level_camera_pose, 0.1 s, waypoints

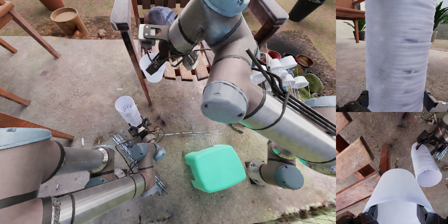R -53 334 338, -52 81 27, -47 0 -88, 65. L -210 729 235, -59 28 76, 79 0 62, 88. Camera 844, 2 93 38, 100 -3 0
R487584335448581527453500412065 L447682309441528576579500562088

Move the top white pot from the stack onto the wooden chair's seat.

R490582335448581527453499412087 L447682309441528576579500561088
